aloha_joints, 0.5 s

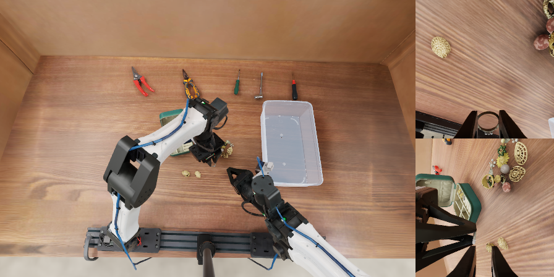R joints 37 46 10 5 -2 83, 217 -75 99, 65 55 -52, -34 -40 -85, 13. L joints -37 120 94 -74 20 -72, 255 -10 83, -33 -19 -92, 60 -80 -5, 18. Camera 31 -4 857, 37 1 -93, 3 -100 0
[-0.637, 2.090, 1.638, -1.290, 0.347, -1.262, 0.19, 0.653, 0.804, 0.174, 0.092, -0.042, 1.446, 0.14]

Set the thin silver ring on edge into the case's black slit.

[-0.627, 2.079, 1.676, -1.313, 0.352, -1.297, 0.16, 0.726, 1.017, 0.253, 0.228, -0.007, 1.553, 0.13]
